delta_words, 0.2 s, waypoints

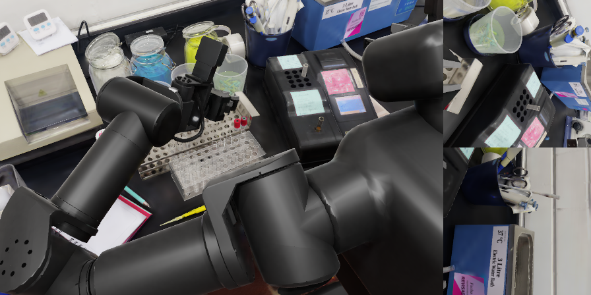R 401 539 828, -59 27 76, 79 1 61, 107. L 17 568 609, 47 57 68, 83 0 -56, 20. Camera 714, 0 77 63, 100 0 0

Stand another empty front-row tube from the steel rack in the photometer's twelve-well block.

L left 60 down 10 near 40 ccw 2 tipleft 1 open 1
